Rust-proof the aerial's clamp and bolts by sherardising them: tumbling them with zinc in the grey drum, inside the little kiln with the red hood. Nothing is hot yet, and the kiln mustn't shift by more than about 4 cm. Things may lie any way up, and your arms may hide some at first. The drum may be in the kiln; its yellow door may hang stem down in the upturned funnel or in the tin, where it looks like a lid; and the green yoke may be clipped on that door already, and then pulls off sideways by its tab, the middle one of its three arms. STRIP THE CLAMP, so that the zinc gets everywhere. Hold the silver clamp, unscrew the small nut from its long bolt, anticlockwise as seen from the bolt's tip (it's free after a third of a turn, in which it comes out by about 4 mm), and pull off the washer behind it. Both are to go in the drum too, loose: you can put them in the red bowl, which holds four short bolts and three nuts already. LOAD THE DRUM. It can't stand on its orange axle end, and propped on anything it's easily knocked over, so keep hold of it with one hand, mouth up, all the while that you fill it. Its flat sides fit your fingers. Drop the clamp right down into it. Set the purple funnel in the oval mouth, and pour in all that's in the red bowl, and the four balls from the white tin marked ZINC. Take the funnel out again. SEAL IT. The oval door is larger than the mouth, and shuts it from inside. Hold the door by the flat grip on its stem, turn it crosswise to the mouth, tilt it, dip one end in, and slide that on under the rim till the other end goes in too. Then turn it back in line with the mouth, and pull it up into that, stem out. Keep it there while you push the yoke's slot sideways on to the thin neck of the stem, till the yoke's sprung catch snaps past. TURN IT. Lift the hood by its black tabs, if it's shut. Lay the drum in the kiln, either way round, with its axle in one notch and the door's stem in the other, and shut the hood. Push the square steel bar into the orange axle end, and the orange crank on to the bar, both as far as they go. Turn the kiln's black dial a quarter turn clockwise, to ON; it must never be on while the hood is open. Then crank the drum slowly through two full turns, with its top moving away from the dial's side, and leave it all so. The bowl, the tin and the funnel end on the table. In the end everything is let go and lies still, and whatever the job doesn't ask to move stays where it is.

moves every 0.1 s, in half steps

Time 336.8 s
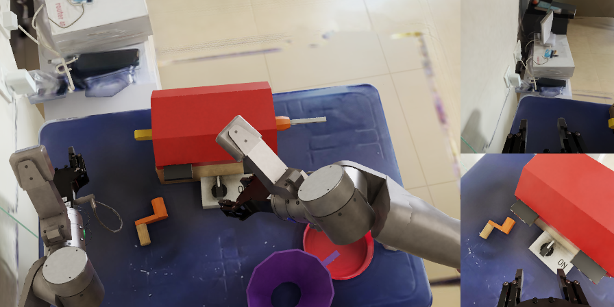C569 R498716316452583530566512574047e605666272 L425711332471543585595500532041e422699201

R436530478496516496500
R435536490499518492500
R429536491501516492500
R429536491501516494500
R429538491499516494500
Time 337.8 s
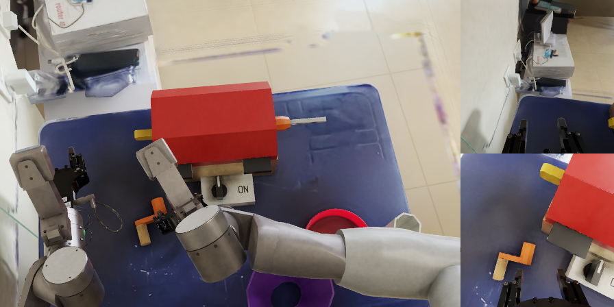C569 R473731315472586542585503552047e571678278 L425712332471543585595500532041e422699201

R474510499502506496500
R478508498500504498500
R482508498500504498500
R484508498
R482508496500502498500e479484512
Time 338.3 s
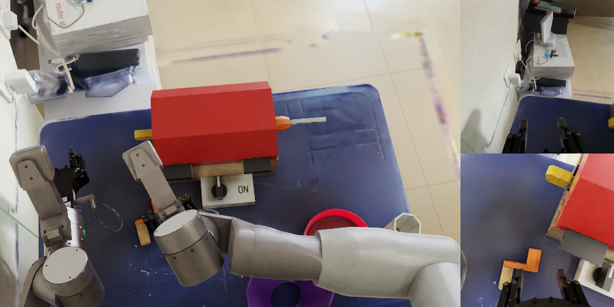C569 R469733315475587543588501548047e564678279 L425712332471543585595500532041e422699201

R484508496500504498500e476478516
R484504500
R490502499
R494500499
R496500500
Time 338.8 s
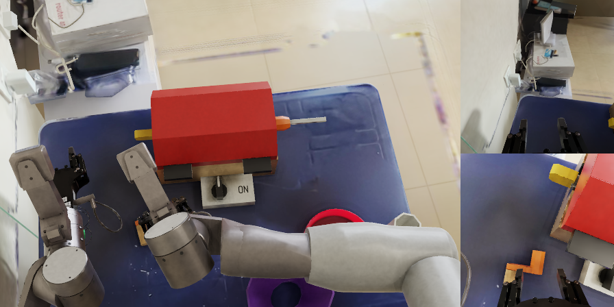C569 R467734315477587544588500547047e561675280 L425712332471543585595500532041e422699201

R496500498
R496498498
R496498498
R496500498
R496500498
R496498498
R496498498
R496500498
R496500498
R496498498
R496498498
R496500498
R496500498
R496498498
R496498498
R496500498
R496500498
R496498498
R496498498
R496500498
R496500498
R496498498
R492506501500502500500
R488514503
R487526507
R489530509500502500500
R493528509e485490507
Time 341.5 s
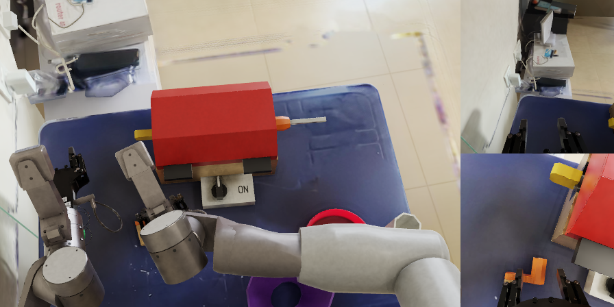C569 R465739318478587544589500545047e559676280 L425712332471543585595500532041e422699201

R492516503e491484511
R495510508
R493510507
R493514505
R494514503
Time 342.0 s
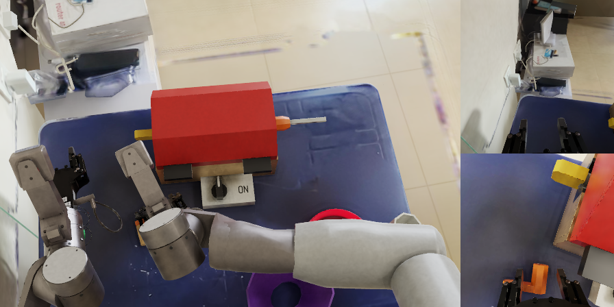C569 R465742320478587545590500545047e557674281 L425712332471543585595500532041e422699201

R492514503
R494514503
R494510501e493490505
R496504498500500500460e495490506
R496498500502498500460
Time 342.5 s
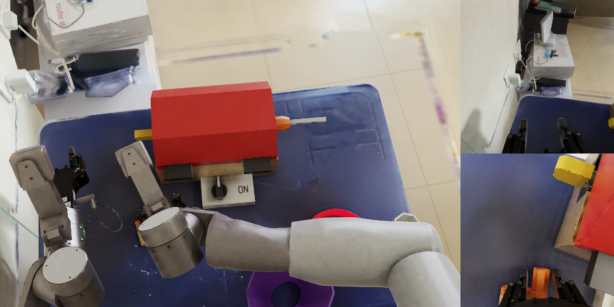C569 R464745321478587545590500544028e556673281 L425712332471543585595500532041e422699201

R496498498500498500474
R496500498500498500487
R496498498500500500487
R496498498500500500487
R496498498
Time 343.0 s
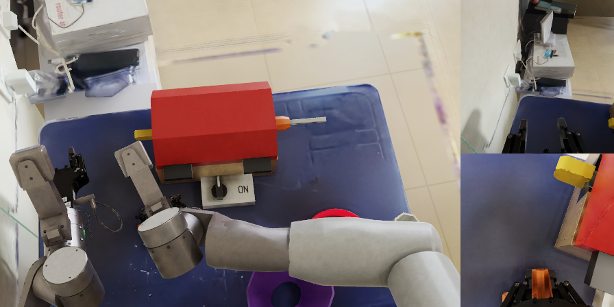C569 R464745320478587545589499545022e557673282 L425712332471543585595500532041e422699201

R496500498
R496500498
R496500498
R496500498
R496498498
R496498498
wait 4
R500488500
R500478500
R523462494498488500490
R549456489498478496490
R565464490498476496490
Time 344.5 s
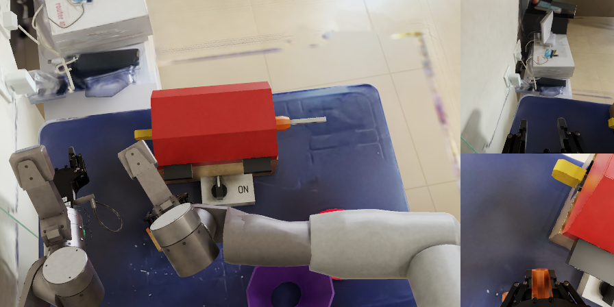C569 R469738318475588541584499554022e564670284 L425712332471543585595500532041e422699201

R566474484498474496490
R558484488498478496490
R559488490498478496490
R567486489499474494490
R561486492501478494490
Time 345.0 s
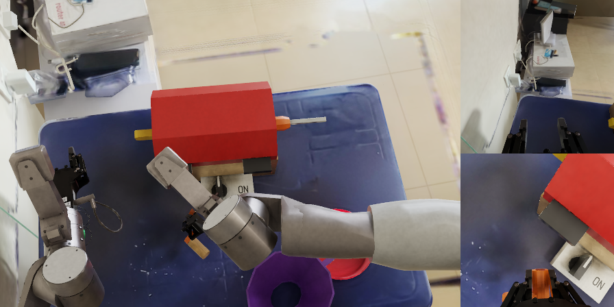C569 R483734314471590533571497571022e581664285 L425712332471543585595500532041e422699201

R560486498502478496490
R568488501500476496490
R570488507501480494490
R567488515502480496490
R571490517502478496490
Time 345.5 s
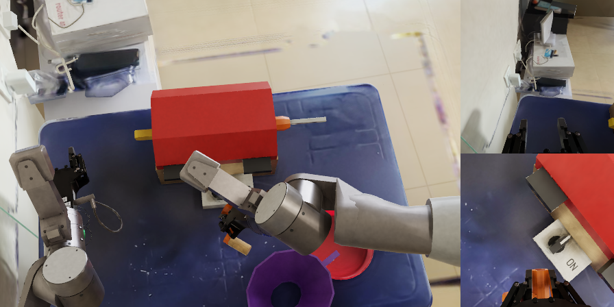C569 R499731314467591526552495585022e598654282 L425712332471543585595500532041e422699201

R578492522502478496490
R573490529504480496490
R573492535506482497490
R569492537506482499490
R548496525502490498490
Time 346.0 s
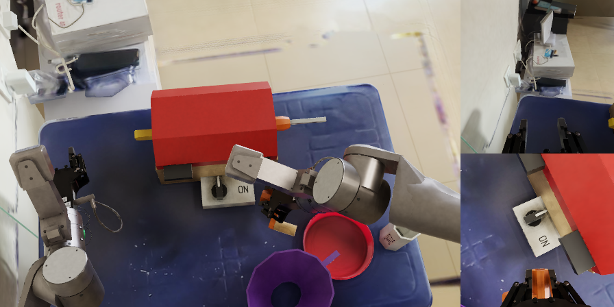C569 R516729320463590522534491593022e611644277 L425712332471543585595500532041e422699201

R549496529502492498490
R557496532504484498490
R574496542506484497490
R548496527504492498490
R548496527504492498490
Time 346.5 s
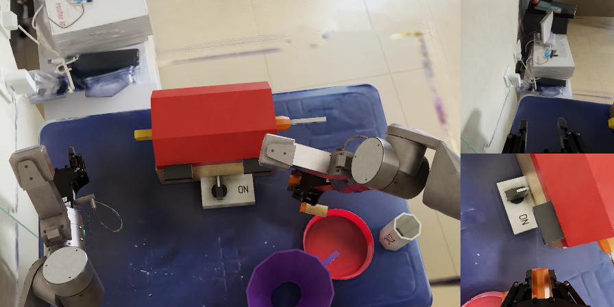C569 R527728327461590520522488597022e617638273 L425712332471543585595500532041e422699201

R556494528504482498490
R574494540504484496490
R548496527502492498490
R547498529504490498490
R555496530504482498490
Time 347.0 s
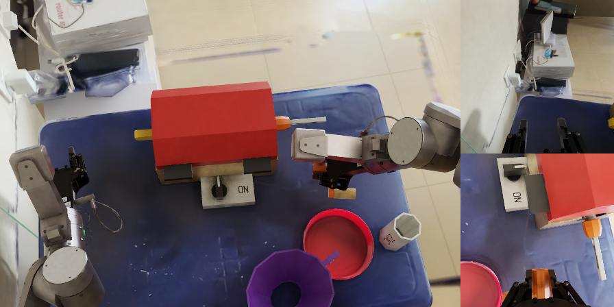C569 R540727333459590517506484599022e620635270 L425712332471543585595500532041e422699201

R572496541504484498490
R546496527502492498490e509506489
R532502539502494500490e495514506
R523506555499486506490
R530508565500488504490
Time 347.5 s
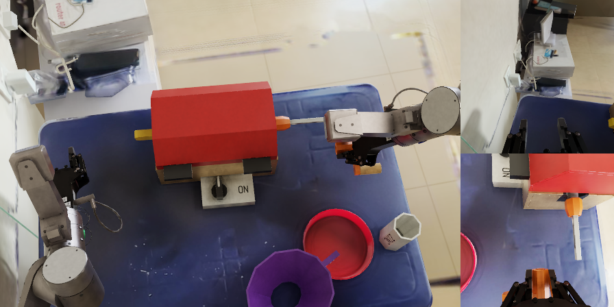C569 R550727344455589513494483598022e618636271 L425712332471543585595500532041e422699201

R518504542
R503506532500498502490
R491508533499496506490
R493508533
R495506526498498504490
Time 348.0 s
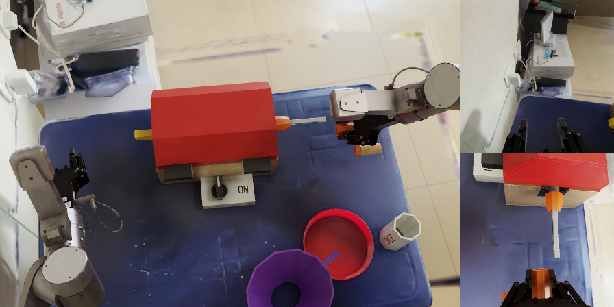C569 R550728353452587511491483598022e612639277 L425712332471543585595500532041e422699201

R494504521
R496504520
R495504514
R495502514500498502490
R497502514
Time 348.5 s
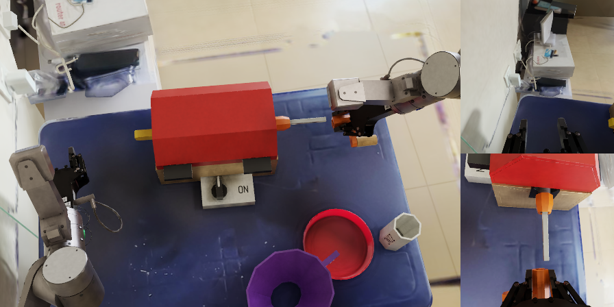C569 R549729357451586510490483598022e608640280 L425712332471543585595500532041e422699201

R497502514500500504490
R497502508
hold
hold
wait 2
R498500502
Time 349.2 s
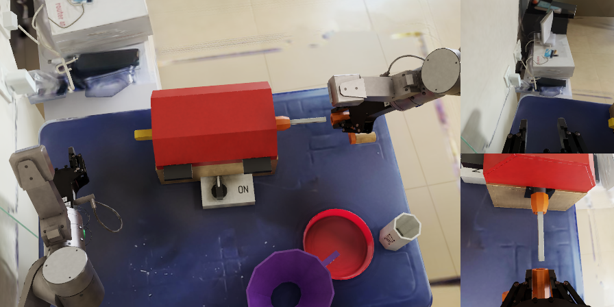C569 R548730359449586510491483598022e606641281 L425712332471543585595500532041e422699201

R498500502498498500490
R492500501
R488500503502500500490
R488502501
R488502497
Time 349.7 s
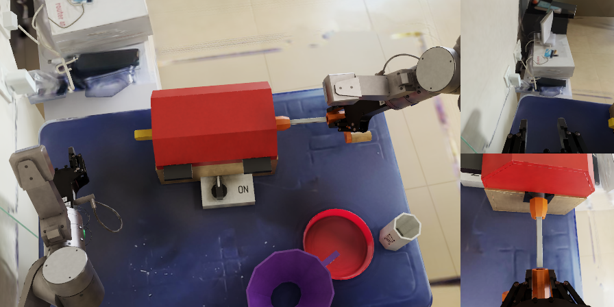C569 R546730359449586509490483598022e605642282 L425712332471543585595500532041e422699201

R488500497
R488500499
R486500499
R484500498
R486498499
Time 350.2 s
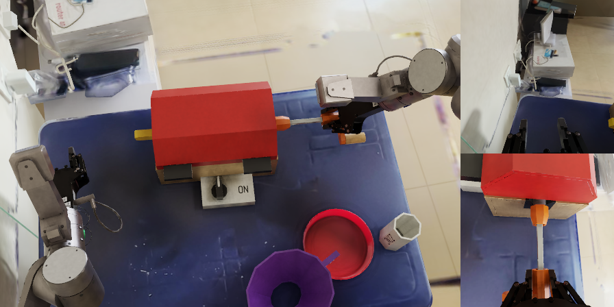C569 R543730358449586509490484598022e604642283 L425712332471543585595500532041e422699201

R488498499
R486498499
R486498499
R486498501
R486498501
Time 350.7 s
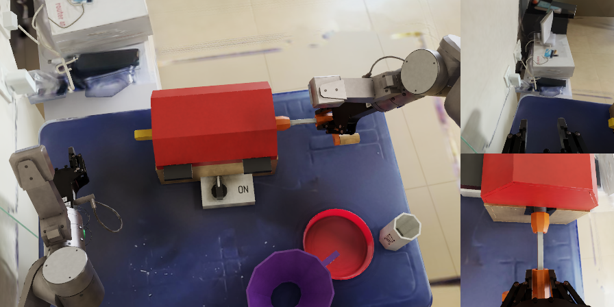C569 R540730358449586509490484598022e603642283 L425712332471543585595500532041e422699201

R486498499
R486498499
R484498498
R486498499
R482498498
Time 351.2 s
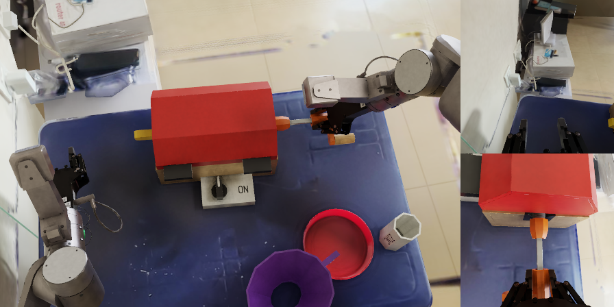C569 R538730358450586509490484598022e603642283 L425712332471543585595500532041e422699201

R478498496
R482498498
R486498497
R490498497
R500500500
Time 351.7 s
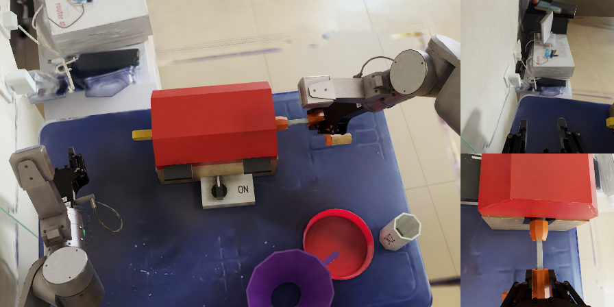C569 R537730358450586510490483598022e602642284 L425712332471543585595500532041e422699201

R500500500500500500490
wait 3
R498500500
R496500500
R494500497
R490500497500500502490
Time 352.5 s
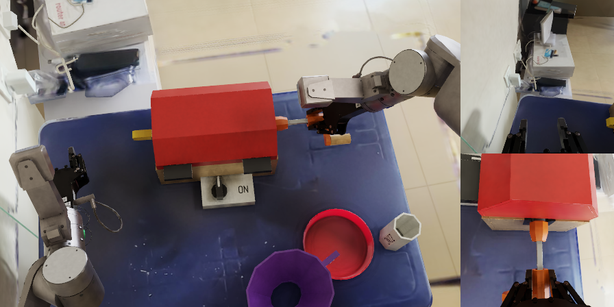C569 R537730358450586510491484598022e602642284 L425712332471543585595500532041e422699201

R490498497
R492498497
R492500497
R492500497
R492498497
R492498497
R492500497
R492500497
R490498497
R486498497
R486500497502500502527
R488498497502500502527
R494500497500498502519
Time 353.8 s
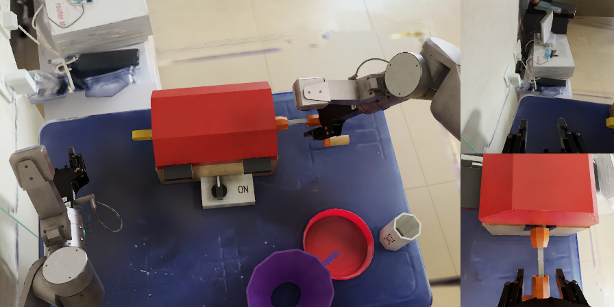C569 R534730357449585510491483598045e602642284 L425712332471543585595500532041e422699201

hold
hold
hold
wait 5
R506488499
R512478497
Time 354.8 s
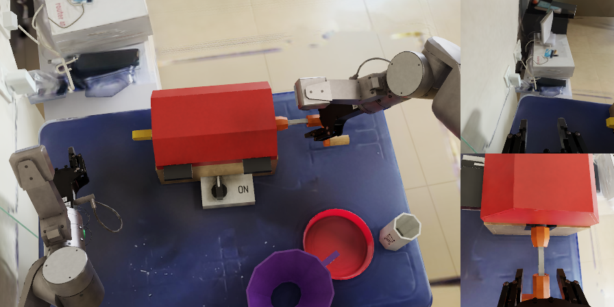C569 R535729357449585510490483598047e603641283 L425712332471543585595500532041e422699201

R524458496
R535442491502500498500
R516452479507486489500
R491468465512474481500
R476482453512470481495
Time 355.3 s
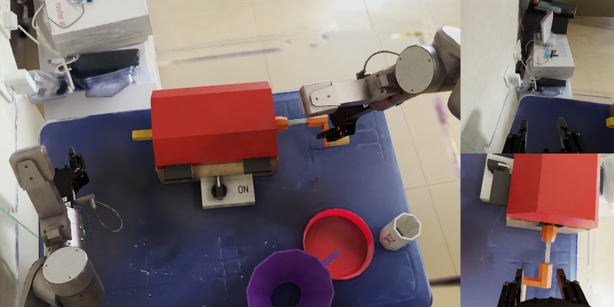C569 R537719351455589509477479595046e608634281 L425712332471543585595500532041e422699201

R478486454512470481495
R478488454512472479492
R476486453514470479495
R474486453514470479493e498488500
R474488453512470479495e496490504
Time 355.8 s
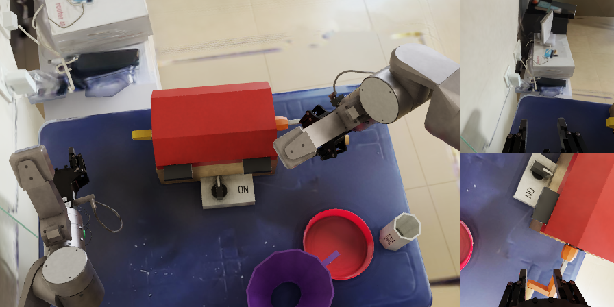C569 R532717340471595510449476583036e608629281 L425712332471543585595500532041e422699201

R469486453512470481493
R472486455512470481500
R474486453512468479494
R474488455512470479500
R472488453512470479494
